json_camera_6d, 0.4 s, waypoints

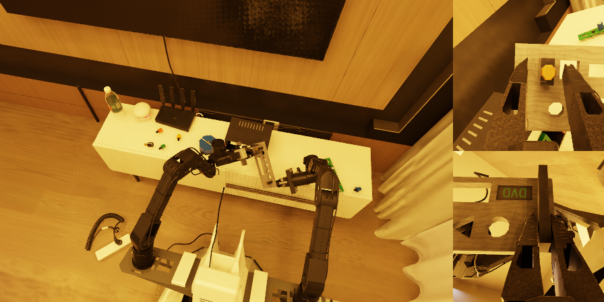R 224 147 1323, -86 23 46, 27 96 1, 8. L 136 -8 1306, 96 -26 11, 27 96 0, 25. Camera 1320, 1 -51 -86
{"right": {"position": [0.224, 0.147, 1.323], "rotation": [0.439, -0.131, 0.889, 0.267, 0.964, 0.010], "gripper": 0.008}, "left": {"position": [0.136, -0.008, 1.306], "rotation": [0.104, -0.024, -0.994, 0.266, 0.964, 0.005], "gripper": 0.025}}

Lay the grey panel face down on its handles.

{"right": {"position": [0.224, 0.147, 1.323], "rotation": [0.439, -0.131, 0.889, 0.268, 0.963, 0.010], "gripper": 0.000}, "left": {"position": [0.144, -0.010, 1.306], "rotation": [0.104, -0.023, -0.994, 0.264, 0.965, 0.005], "gripper": 0.021}}
